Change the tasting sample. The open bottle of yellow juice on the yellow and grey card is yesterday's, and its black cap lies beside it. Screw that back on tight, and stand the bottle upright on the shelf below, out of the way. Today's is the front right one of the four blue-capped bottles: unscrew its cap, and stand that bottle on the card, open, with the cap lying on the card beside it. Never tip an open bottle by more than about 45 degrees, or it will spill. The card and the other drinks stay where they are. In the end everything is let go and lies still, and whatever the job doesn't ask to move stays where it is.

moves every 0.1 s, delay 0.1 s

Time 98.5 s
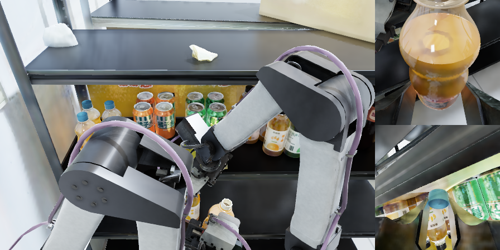C535 R523635400512578562421470554027 L515643342535519592590518461061

hold
hold
R500500500500499500524
R500500500500499500524
R500500499500500500522
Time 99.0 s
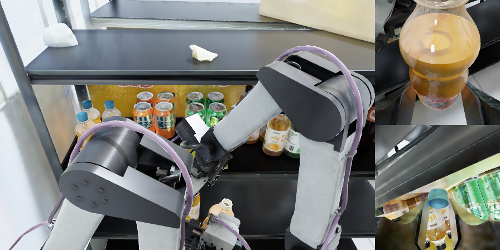C535 R522635399512578562421470554038 L515643342535519592590518461061

hold
hold
hold
hold
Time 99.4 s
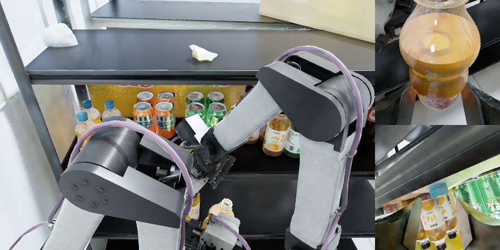C535 R522635399512578562421470553050 L515643342535519592590518461061

R498489491
R497478483
R498479484
R503482489
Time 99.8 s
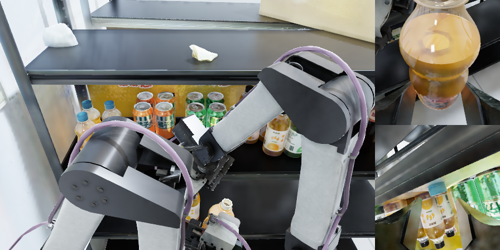C535 R520633397510578562420469552050 L515643342535519592590518461061

R507492494
R507496496
R506495497
R505495497
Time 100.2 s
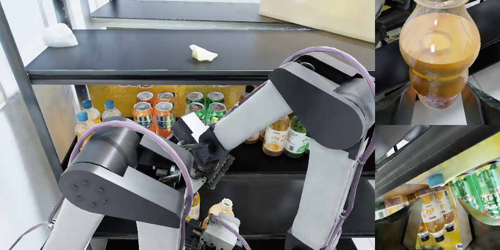C535 R520631396511578562421469553050 L515643342535519592590518461061

R504494498
R502495500
R502497500
hold
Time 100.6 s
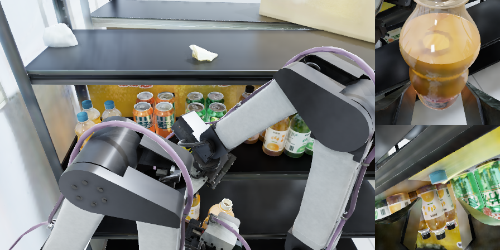C535 R521630395512578562421470553050 L515643342535519592590518461061

hold
hold
hold
R514498498500502501500
R528496495500505501500
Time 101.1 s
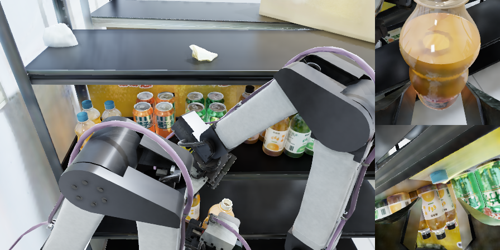C535 R522630395512578562421470553050 L515643342535519592590518461061

R536496493500506501500
R539497493499507501500
R539499491498507501500
R536501491497506501500
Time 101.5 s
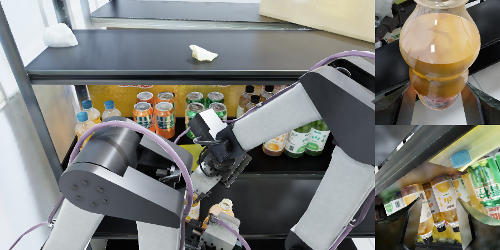C535 R533627393516577562427467560050 L515643342535519592590518461061

R536502489497505501500
R536503489497505501500
R534504488497504501500
R534504489497504501500
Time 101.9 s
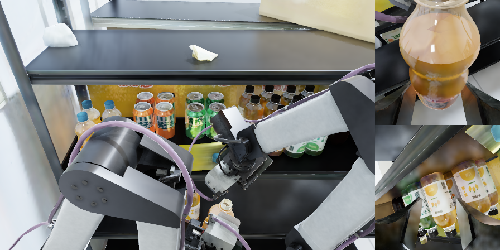C535 R547626389522577560434466567050 L515643342535519592590518461061

R535504488497504501500
R532504489497504501500
R530504489497503501500 L496491511500497499490
R527504490498502501500 L491482523501494498490
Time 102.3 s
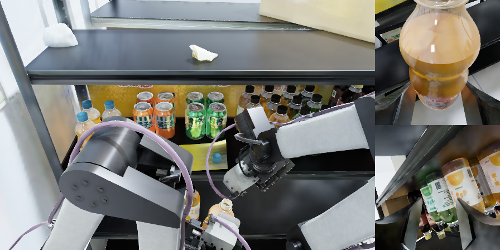C535 R559625386528576558441466573050 L515643342535519592590518461061

R529505489498503501500 L488475532501491497490
R520505492 L491478528501492497490
R508505497498498501500 L496477526501494497490
R498505501497495502500 L498475527502494497490
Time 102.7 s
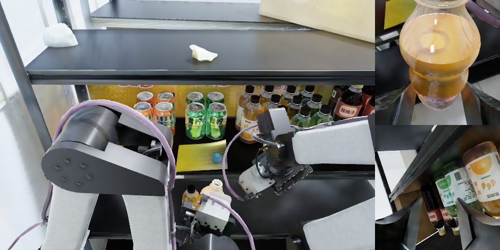C535 R570625382533576556448465578050 L510637351527518595594516471061

R495505502498495502500 L497472532502493496490
R495505502498496502500 L498476527502494496490
R495504502498497501500 L501475526502495496490
R496504501498497501500 L503474528503496496490
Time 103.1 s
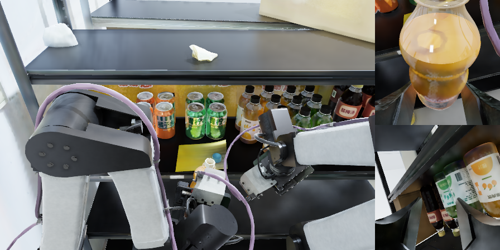C535 R570625382532577556447466577050 L508631359518515597597514480061

R496504501499497501500 L504470535503494494490
R497503501 L507473529503496493490
R498503501 L512473531503497492490
R499502501 L514473534504497491490
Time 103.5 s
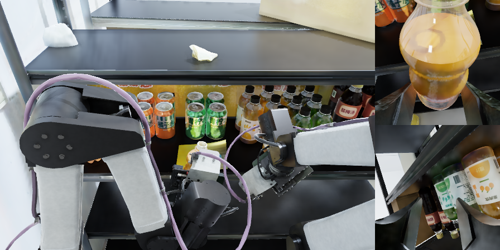C535 R569626382530577556445466576050 L503626368508513599598515490061

L513471542504495490490
L513475535504497491490
L513482535504498492490
L512488538503498493490
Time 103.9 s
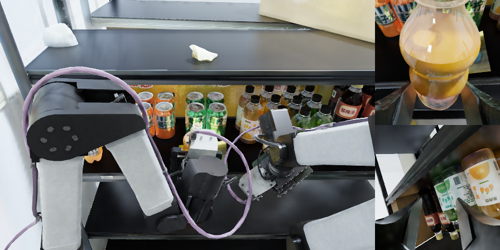C535 R569626382529578555445467576050 L502620380499510599599511500061

L511492545503496493490
R501499501 L511494539502498494490
R501499501 L513496534502500494490
L514497529502502494490
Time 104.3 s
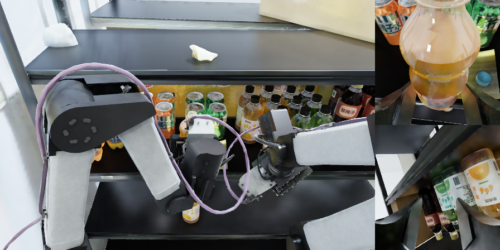C535 R569626382529578556445466576050 L500618391489509599599507510061

L514498529502502495490
L513498526502502495490
L514497523502502495490
L515496520503503495490
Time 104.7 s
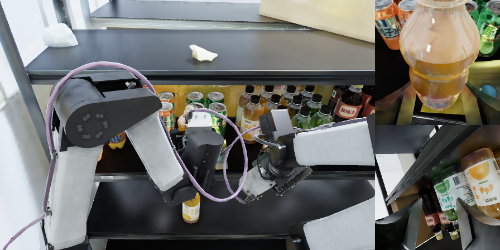C535 R569626382529578556445466576050 L499619397486509599599506514061

L515497519502503496490
L514498518502503496490
L514497518502503496490
L513498518502503496490
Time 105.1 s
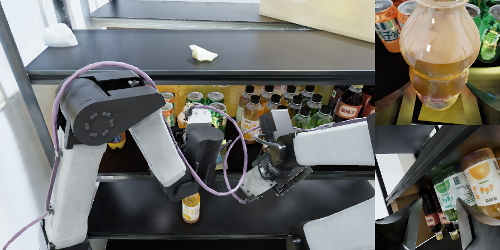C535 R569626382529578556445466576050 L499619400484509598599505516061

L513499516502504497490
L514499513502504497490
L515498511502505497490
L516496510502505496490
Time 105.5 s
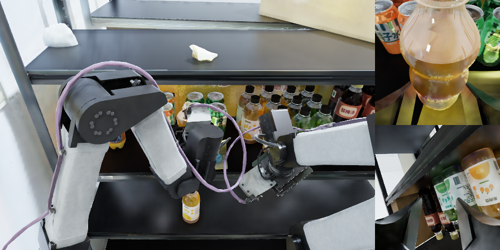C535 R569626382529578556445466576050 L498619402482509598598505517061

L515496510502505496490
L515496510502505496490
L513496508502504497490
L508497505502503498490
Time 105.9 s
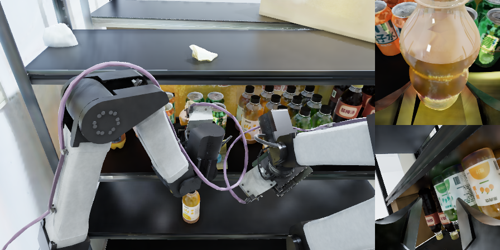C535 R569626382529578556445466576050 L501619404485509598599503515061

L504497503
L502497502
L500497501
hold
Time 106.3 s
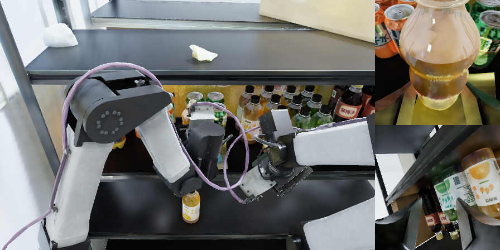C535 R569626382529578556445466576050 L502619405487508599599502513061

hold
hold
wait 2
L500509500
L500516500
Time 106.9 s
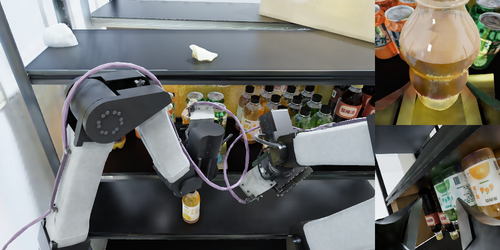C535 R569626382529578556445466576050 L502618405487508599599501513061

L499520500
L499515499
L499509499
L499507499
